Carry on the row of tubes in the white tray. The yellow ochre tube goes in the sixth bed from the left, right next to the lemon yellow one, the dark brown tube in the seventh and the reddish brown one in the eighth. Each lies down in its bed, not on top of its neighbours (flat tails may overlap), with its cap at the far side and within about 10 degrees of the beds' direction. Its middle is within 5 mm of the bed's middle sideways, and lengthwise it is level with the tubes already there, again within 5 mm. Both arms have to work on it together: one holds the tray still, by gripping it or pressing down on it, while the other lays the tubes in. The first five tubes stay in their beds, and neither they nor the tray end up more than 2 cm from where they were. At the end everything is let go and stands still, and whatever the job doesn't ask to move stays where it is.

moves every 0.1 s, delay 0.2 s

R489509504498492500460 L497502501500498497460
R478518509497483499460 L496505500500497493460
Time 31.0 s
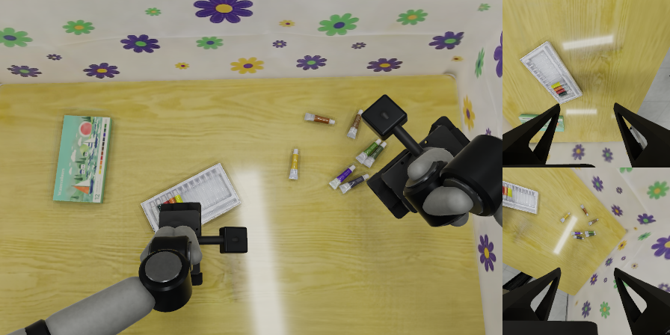C577 R551684291500596529575481563089e593614218 L465735265498600500504500400089e414646209

R472525509496480499460 L493507500500496492460
R472528506495479498477e490511522 L491509499499495493460
R475526506496479498493e489509518 L492508500500495493461e500491493
R475523507497480498500 L493508501500495492477e501490493
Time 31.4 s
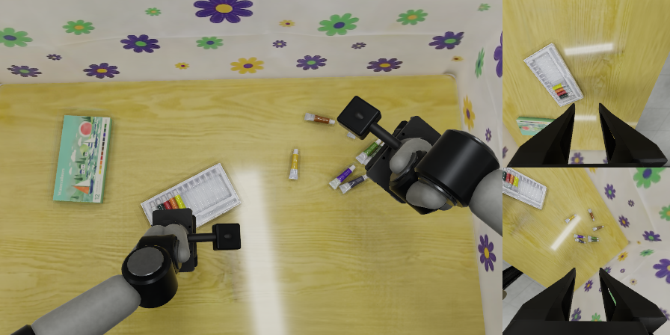C577 R545691295496597525560482578036e592618225 L464736266507600501507501400031e413645206

R479523507497480498500 L492505502500495493500
R480525505496479498500 L491503506502495493500
R484525505496480498500 L493506502501496492500
R484524506497480498500 L492509499500495492500
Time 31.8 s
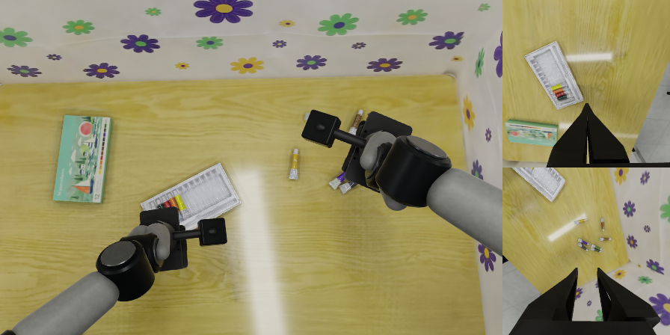C577 R537700298493598519534484593032e588621231 L461738267517598503513501401000e412643203

R486524505498480497500 L492508501501495493500
R486524504498480497500 L492507501501495493500
R487523504498480497500 L493507501501495492500
R488523505498480497500 L492507502501495492500
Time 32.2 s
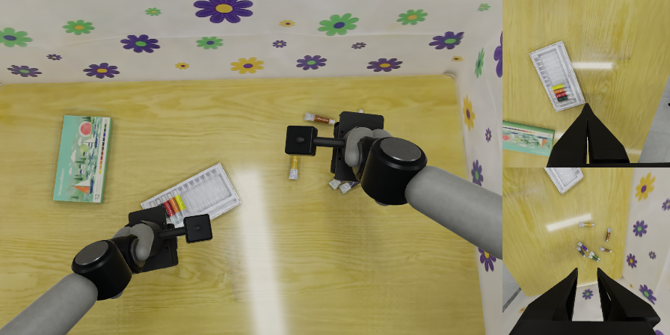C577 R532710301493599514506487599032e584623235 L459741268528596506518501402000e412642201

R489524504498479497500 L492507502501495493500
R489525503498479497500 L493507501501495493500
R490525503499480496500 L494507501502495492500
R490524503499480496500 L493508502502495492500
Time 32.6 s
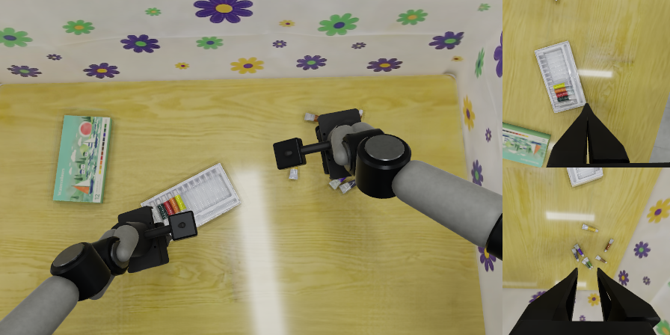C577 R529719304495599510477489597032e580627239 L456743269538592510524501403000e411642199

R490524502499480497500 L492508501501495493500
R490524503499480497500 L493508501501495493500
R491525502500480497500 L494508502502495493500
R490525502500480497500 L494508502502495493500
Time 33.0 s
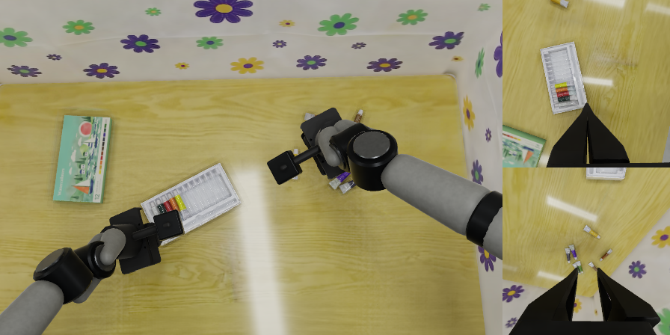C577 R526728307498600508450492586032e577632243 L454745270547587515529501404000e411644199

R490525502500479497500 L494508502502495492500
R489525503501479497500 L493508502503495492500
R489525502501480497500 L494509501503495493500
R488525502501480498500 L495509501502495493500
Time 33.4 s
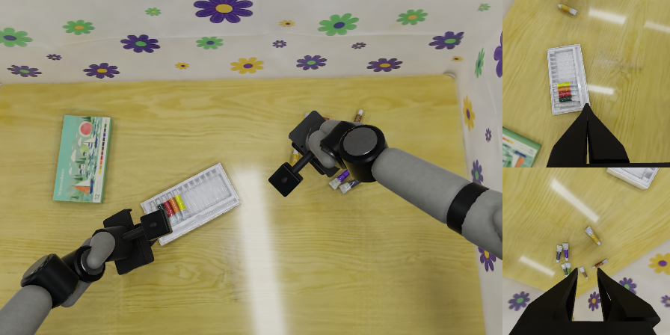C577 R524737309502600509427495568032e572638247 L452748271555581521534501406000e410646199

R487525503502480498500 L496509502502495493500
R487525503502480498500 L497509502503495493500
R487524501501481499500 L500509501503496492500
R488520500501484499500 L500509500502496494500
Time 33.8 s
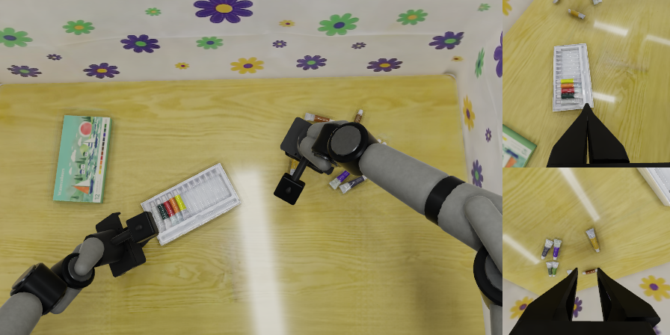C577 R522747311505599512411498545032e567644250 L449751272560575527540501408000e410649199

R490517499501487499500 L500507501501497495500
R491510498500492501500 L502503501501498497500
R493509498500494501500 L501503501501498497500
R495509499501493500500 L502503501501498497500
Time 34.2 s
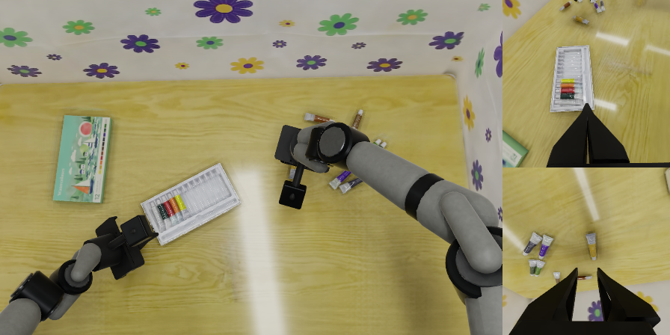C577 R520754313505599515404501527032e562650252 L449754272565569532544501410000e409652200

R494509498500493501500 L501505500501498497500
R493508497500494501500 L501503500501498498500
R494506498500495501500 L501503501501498498500
R494506497500495501500 L501502501501498498500
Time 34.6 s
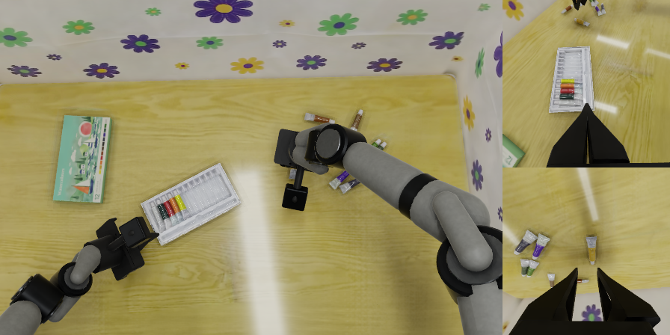C577 R520757313504599517402501519032e561652252 L449755272566567534545501411000e409654200

R495507498500495501500 L501503501500498498500
R495507497500495501500 L501502501500498498500
R495505497500497501500
R495502497
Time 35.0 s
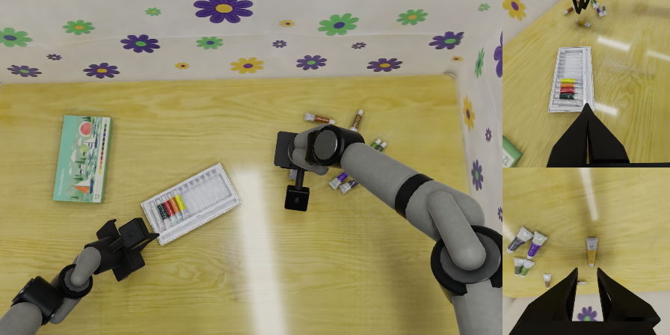C577 R519759313504598518401501513032e560653252 L449755272567566535546501411000e409655200

R495501498
R496501498
R496501498
R497501498
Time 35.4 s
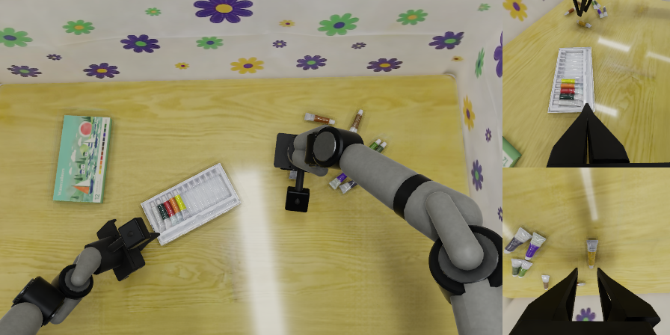C577 R519760313503598518401501512032e559654252 L449755272567565536547501412000e409655200

R498501499
R498500499
hold
hold
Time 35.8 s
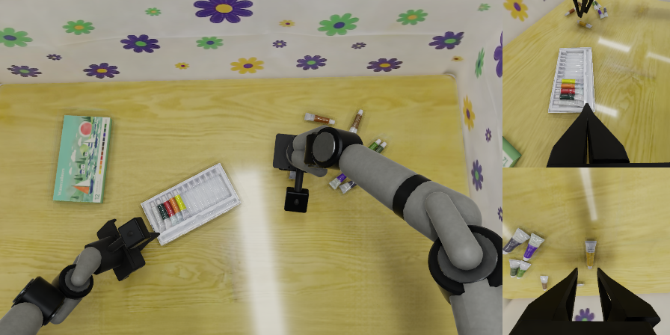C577 R518760313503598518401501511032e559654252 L449755272567565536547501412000e409656201

hold
R498505499 L500507501
R496510498 L500513503
R496510498 L502511501
R499509499 L503508501
R500508502 L501508501
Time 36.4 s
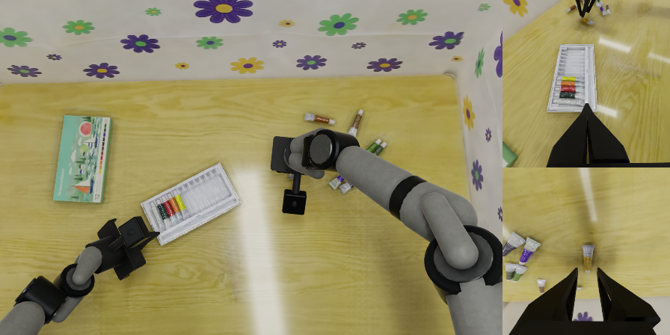C577 R517762312502599517401501510032e558655253 L449759273567565537548500412000e409658201

R501508501 L500509501
R499506500 L501507500
R500505501 L500505500
R500504502 L499505499
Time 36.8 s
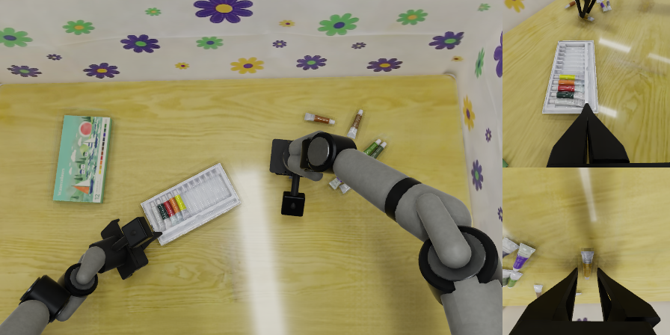C577 R517765311502599517401501510032e557658253 L449762273567565537548500412000e410661202

R501504501 L499506498
R500504501 L500506498
R500503501 L500506498
R500501501500500500476 L500506497
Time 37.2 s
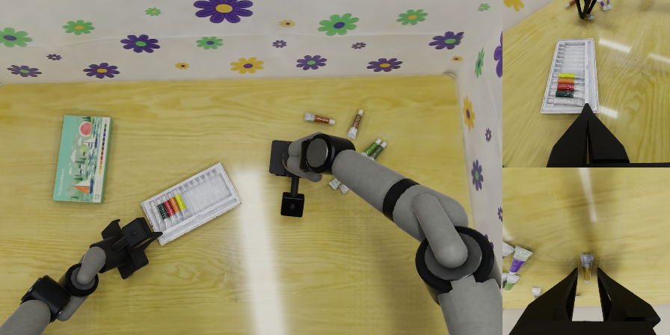C577 R517767311502599517401501510032e557659253 L449763274567564537548501412000e410662203

R500500501500500500476 L499505497
R500500502501500500488 L498504497
L498504496
L498504496
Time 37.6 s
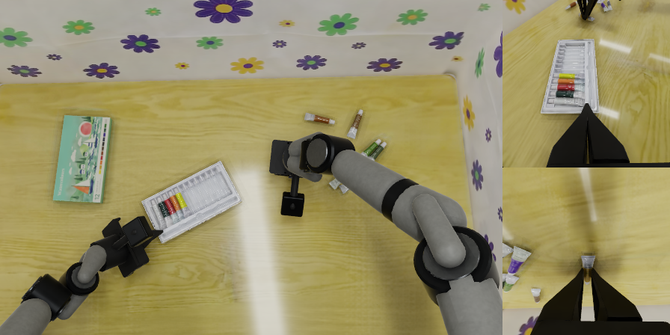C577 R517767312503598517401501510012e557659253 L449763274568563538548501412000e410663203

L499504497
R500500500500500500504 L499504497
L498504497
L498504497
L498504497
L499504497
L499504497
L498504497
L498504497
R499487500500498500500 L499504496
R498473500500496501500 L499504497
R482464495500491503500 L499504497
R470463492501488504500 L498504497
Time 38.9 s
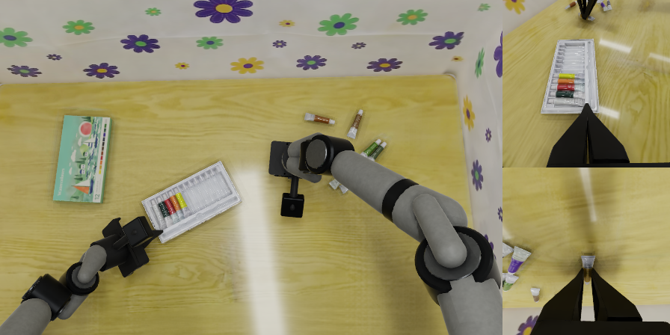C577 R516765311502599517400500508012e557658253 L449763274568563538547502412000e410663203

R464478487500489504500 L499504497
R463490487500490504500 L499504497
R464495487499490504500 L498504497
R476497490499493502500 L499504497
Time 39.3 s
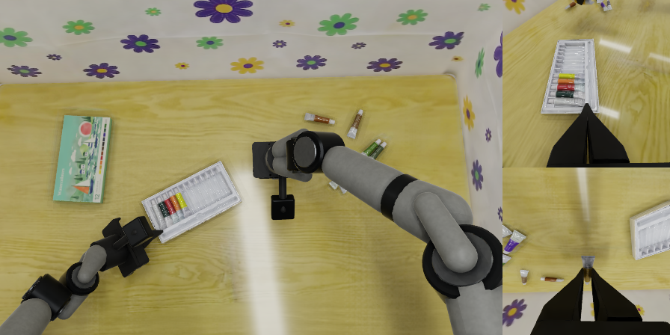C577 R505754308494598518400495494012e556650252 L449763274568563538547502412000e410663203

R474498490499494502500 L499504497
R470499490500493503500 L498504497
R464499487499491504500 L498504497
R473499489499493503500 L499504497
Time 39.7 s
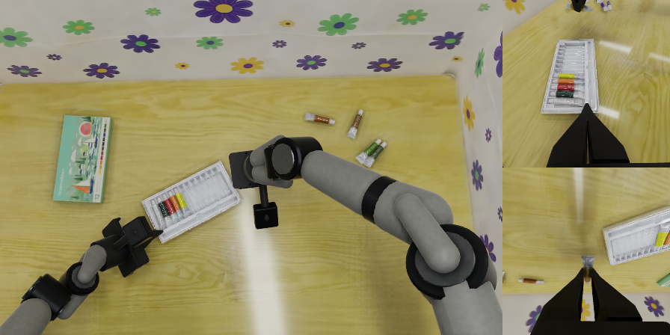C577 R494754304489598516402492484012e551651253 L449763274568563538547502412000e410663203

R474500490499494502500 L499504497
R471500490499492502500 L499504497
R463500486499491504500 L498504497
R471499488498493503500 L498504497
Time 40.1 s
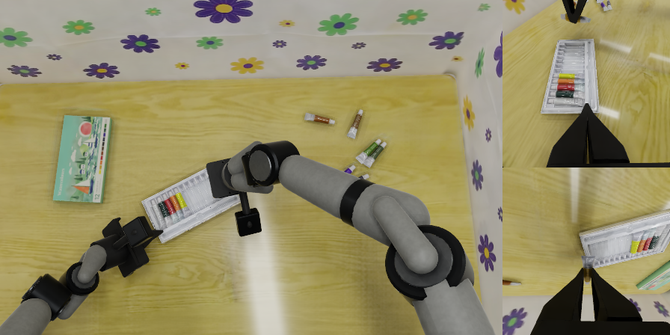C577 R483754300485598514404489474012e545653252 L449763274568563538547502412000e410663203

R476504489498494502500 L499504496
R476507492499494502500 L499504497
R475508489498493503500 L499504497
R475505488498494503500 L499504497
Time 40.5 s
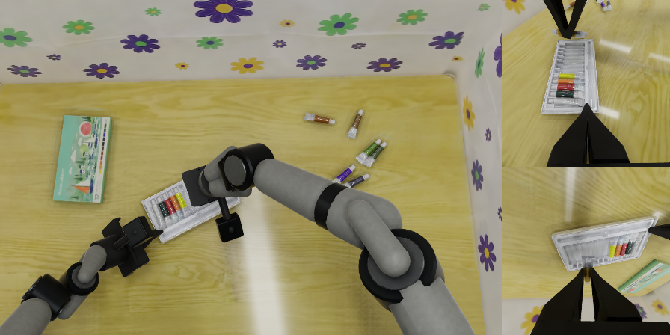C577 R472755297480597512408485464012e538656252 L449763274568563538547502412000e410663203

R484503493499496502500 L498504497
R492507496499497501500 L499504497
R496509497 L499504497
R497509496499499501500 L499504497
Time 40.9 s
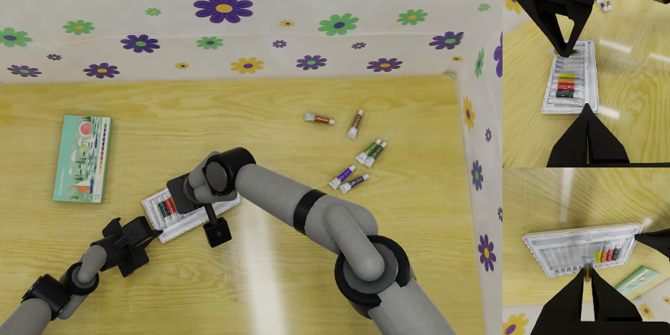C577 R464757294476597509411482458012e532660250 L449763274568563538547502412000e410663203

R496507497499498501500 L499504497
R497507499 L499504497
R497507498499499500500 L498504497
R495507496499498501500 L498504496
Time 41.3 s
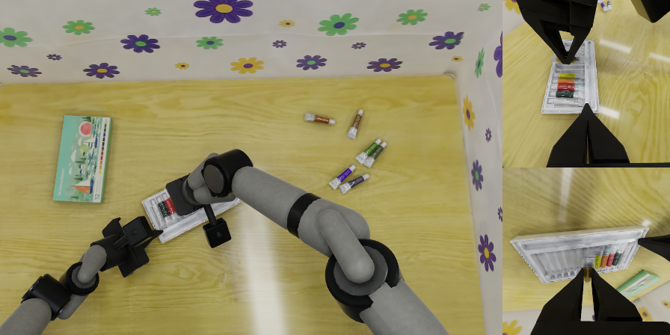C577 R464761293476597508412482456012e530663249 L449763274568563538547502412000e410663203

R496505497 L499504496
R498502497 L499504497
L499504497
L499504497
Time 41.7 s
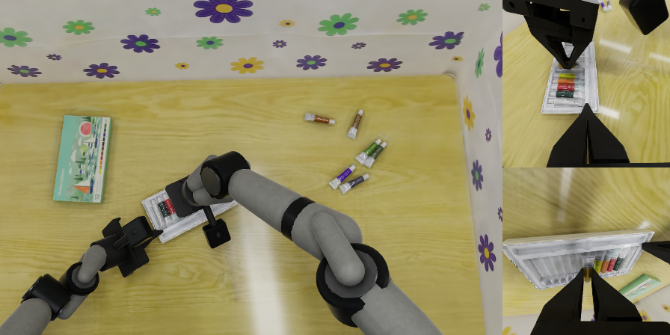C577 R463763293475597507413481454012e527665248 L449763274568563538547502412000e410663203

L499504497
L499504497
L498504497
L499504497
L499504497
R497501499 L498504497
R495501498 L499504497
R494501497 L499504497
R496501498 L499504496
L499504496
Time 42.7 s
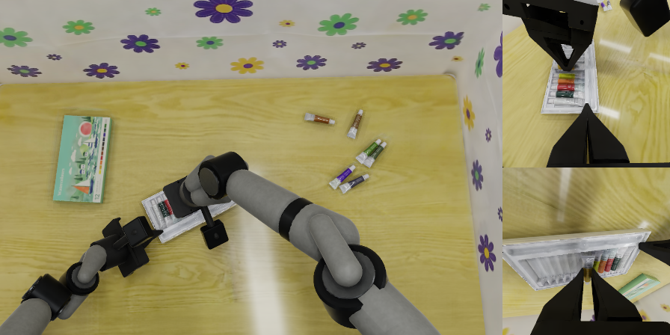C577 R461763292474596507413480454012e526665248 L449763274568563538547502412000e410663203

L499504497
L499504497
L499504497
L499504496
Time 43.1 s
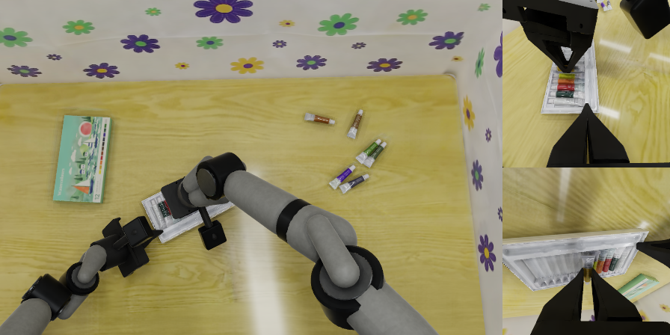C577 R460763292474596507413480454012e526665247 L449763274568563538547502412000e410663203

L499504496
L499504497
R500500500500500500514 L498504497
R500500500500500500507 L499504497
L499504497
L498504497
L499504497
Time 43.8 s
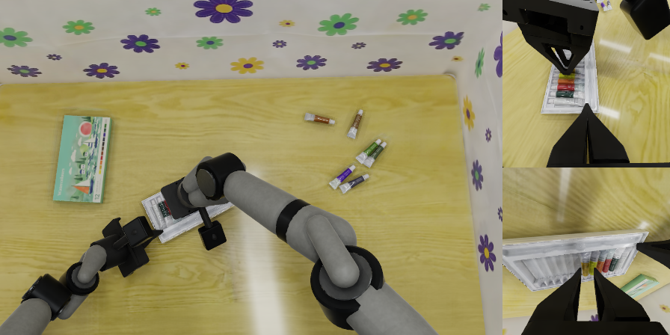C577 R460764292474596507413480454020e526665247 L449763274568563538547502412000e410663203

L499504496
L499504497
R506488500500502500500 L499504497
R511476501501505499500 L499504497
R526476513504508498513 L499504496
R538484523505510497513 L498504497
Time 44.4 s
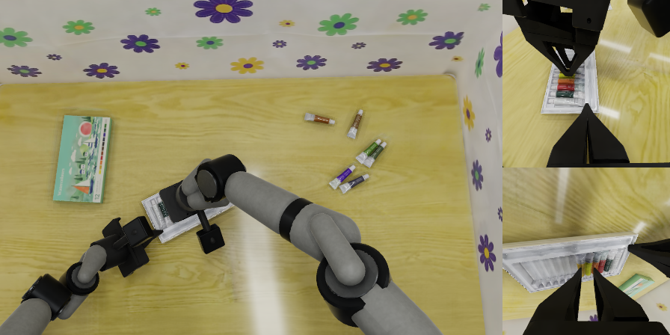C577 R460761289473596505413478456019e529664249 L449763274568563538547502412000e410663203

R545489524504511496508 L498504497
R527492515502507498500 L499504496
R524496513502506498500 L499504496
R528499514502508499500 L499504497
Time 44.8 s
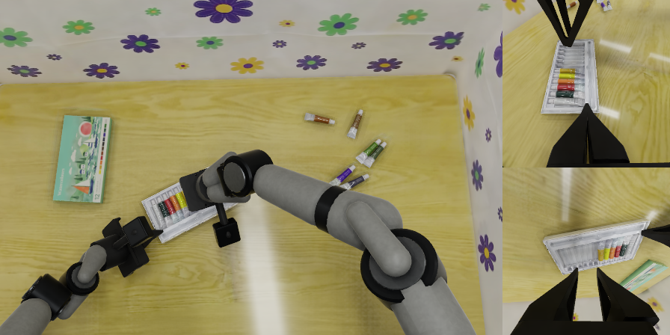C577 R472754295477597512408482466031e540655252 L449763274568563538547502412000e410663203

R538499519503510498500 L499504496
R530499517503508498500 L499504496
R528498516503507497500 L499504496
R528499513502508498500 L499504496
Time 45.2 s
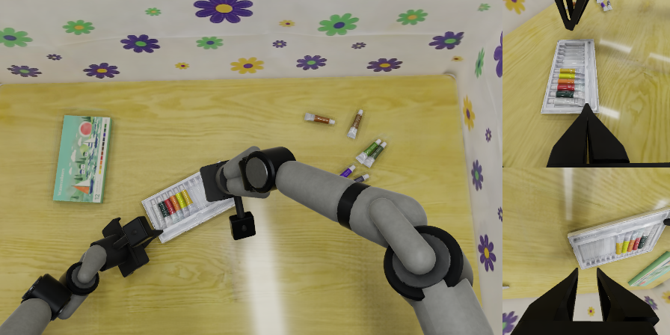C577 R482754300479596517405484475031e547652252 L449763274568563538547502412000e410663203

R535499517502509498500 L499504497
R530500515502507498500 L499504497
R528499515502508498500 L499504496
R531499516502509498500 L499504496
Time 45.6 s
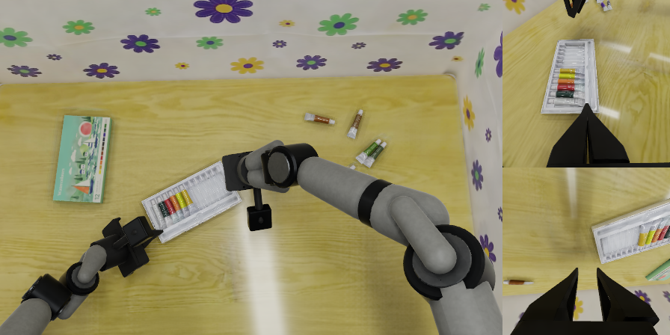C577 R492754305483596521402487483031e552650252 L449763274568563538547502412000e410663203

R536499517502509497500 L499504497
R529499514502507497500 L499504497
R527499513502507498500 L499504497
R531499516502509498500 L499504496
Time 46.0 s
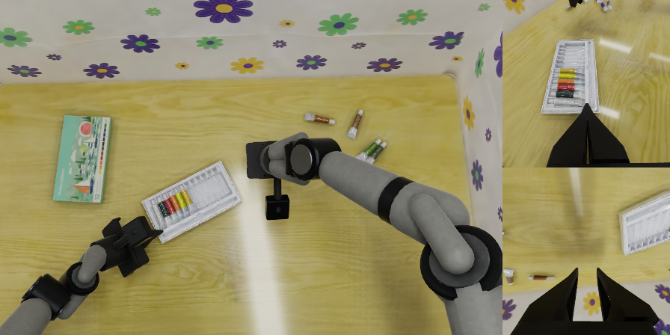C577 R503754311488596524401489493031e556649252 L449763274568563538547502412000e410663203

R538499519502510497500 L498504496
R530499514502508497500 L498504496
R528499513502508498500 L499504497
R532499515501508498500 L499504497
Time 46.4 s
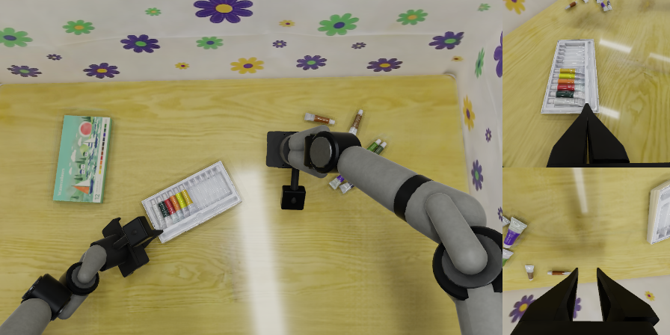C577 R514754316493596527400492503031e560649252 L449763274568563538547502412000e410663203

R537499517501509497500 L499504496
R530499513501508498500 L499504496
R526501510501507498500 L498504496
R530502513501509498500 L499504496
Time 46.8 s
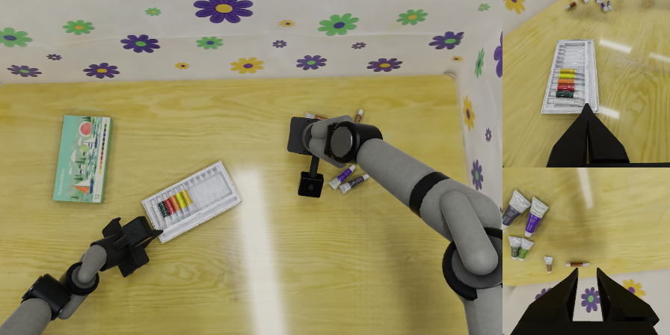C577 R526753322498595531401494513031e562649251 L449763274568563538547502412000e410663203

R536501516501510497500 L499504497
R527500511501507498500 L499504496
R524502510500507499500 L499504496
R524505510500508499500 L499504497
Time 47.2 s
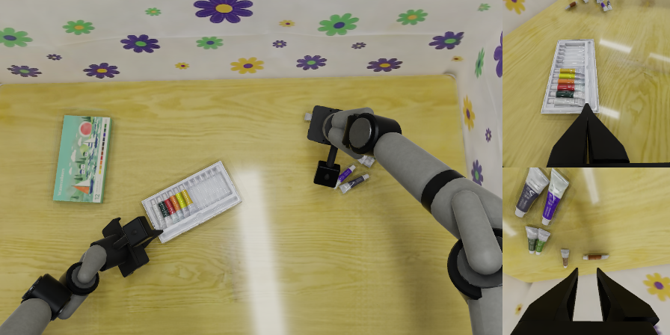C577 R537753327505595532403497523031e564650251 L449763274568563538547502412000e410663203

R526505510500508498500 L498504496
R520505507500506498500 L499504496
R514503506500504499500 L499504496
R507506503500503499500 L499504497
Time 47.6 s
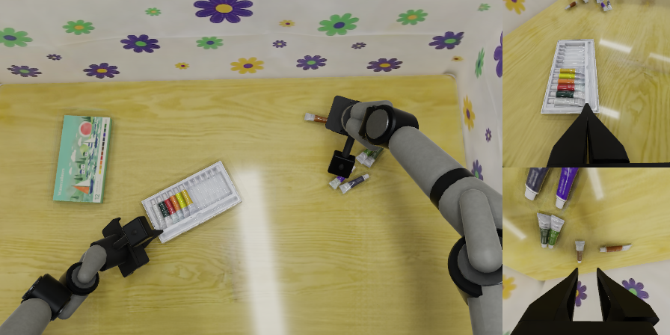C577 R546754332510594532405499532031e564652252 L449763274568563538547502412000e410663203

R505509502 L499504497
R504510501500502499500 L499504496
R504508502500503499500 L498504496
R503506502 L499504496
